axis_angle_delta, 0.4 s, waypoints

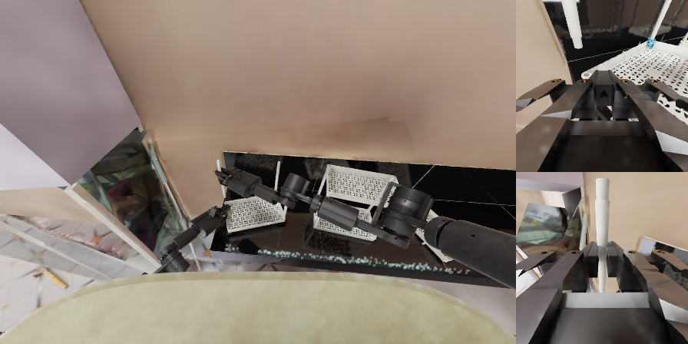R 655 163 283, 63 74 -23, 76 -65 1, 10. L 612 153 73, 79 -46 -41, -51 -86 -1, 0. Base. Camera 117 1 820, 71 0 -71, 0 -100 0

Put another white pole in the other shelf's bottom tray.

right position: -0.1 -0.4 0.0; rotation: -0.98 0.00 -0.21 2.7; gripper: 0.0
left position: 0.1 -0.2 0.3; rotation: 0.08 0.96 0.28 0.4
base: 0.0 0.0 0.1
